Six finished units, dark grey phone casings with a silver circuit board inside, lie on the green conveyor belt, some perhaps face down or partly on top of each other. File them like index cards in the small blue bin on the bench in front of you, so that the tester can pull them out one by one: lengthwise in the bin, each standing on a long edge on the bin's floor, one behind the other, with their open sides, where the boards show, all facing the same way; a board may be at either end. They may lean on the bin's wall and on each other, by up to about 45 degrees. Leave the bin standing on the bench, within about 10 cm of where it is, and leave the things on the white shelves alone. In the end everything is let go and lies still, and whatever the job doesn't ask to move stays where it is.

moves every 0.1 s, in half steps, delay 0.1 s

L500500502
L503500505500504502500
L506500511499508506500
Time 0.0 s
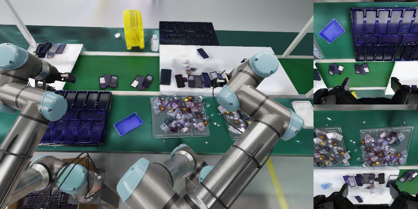C555 R580655385501588547400501501088 L396653385499587549400500499088

L510498520497514507500
L515496529496520511500
L521496539495528515500
L525496548492534519500
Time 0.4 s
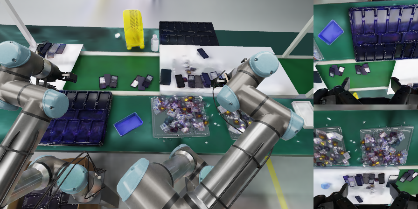C555 R580655385501588547400501501088 L397653387499588548400497504088

L532498555492540523500
L537500564491546525500
L541502573488552528500
L546506580488558530500
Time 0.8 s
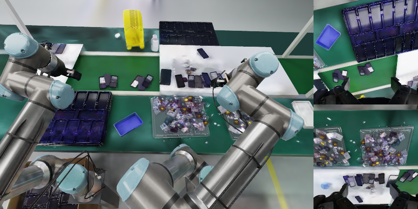C555 R580655385501588547400501501088 L401653393499589545403488520088

L552508587488562532500
L557514594485566534500
L564518600485572534500
L569524607485576536500
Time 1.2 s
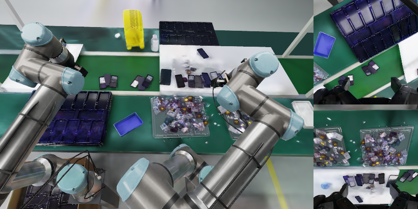C555 R580655385501588547400501501088 L407654403498591541413478545088

L575532610483580535500
L578538615483584537500
L583546618481586537500
L587554619481590537500
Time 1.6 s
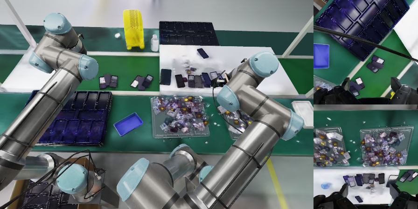C555 R580655385501588547400501501088 L416658416497594535437471572088

L593562620479592537500
L597572620479594537500
L599580619479596535500
L604588618477598534500
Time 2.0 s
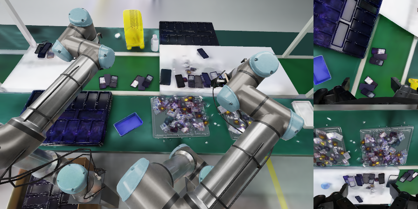C555 R580655385501588547400501501088 L426665431494596529473471592088

L604598614478598532500
L607606610476600532500
L608612606476598530500
L607620602474598530500
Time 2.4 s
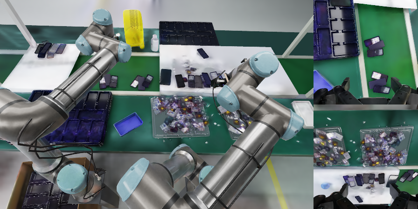C555 R580655385501588547400501501088 L439676445491597522516479597088

L606624596474598528500
L605630589473596525500
L602634583473596523500
L601638576473592523500
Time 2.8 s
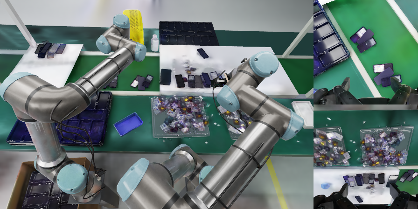C555 R580655385501588547400501501088 L452691456488598516555493583088

L597640567473590521500
L594640561474588519500
L589638554474584517500
L582636548475580515500
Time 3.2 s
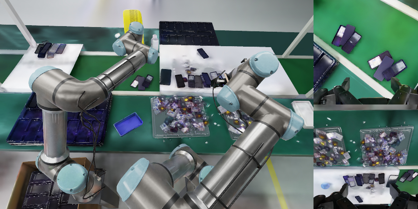C555 R580655385501588547400501501088 L463707465484598510582507557088

L578632541475576514500
L570628536477570514500
L566622529477566512500
L559614523480560510500
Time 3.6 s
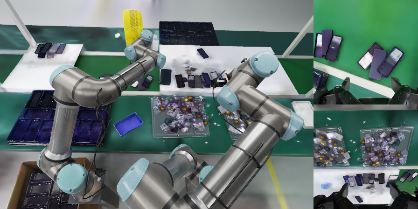C555 R580655385501588547400501501088 L473723470481598506595517527088

L553604520482554509500
L546592517484548507500
L540580514486542508500
L533568510489534506500
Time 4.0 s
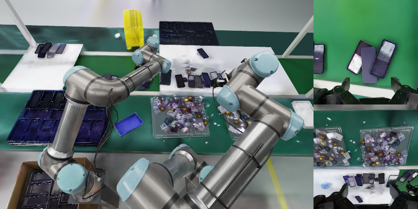C555 R580655385501588547400501501088 L479736473478597503597522502088

L525554507491528504500
L517540505493520503500
L511524504496512501500
L507514503498506502500
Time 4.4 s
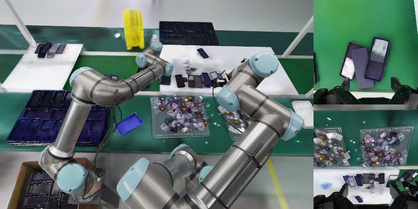C555 R580655385501588547400501501088 L483743473476597502597524489088

L506508503
L504504501
hold
hold
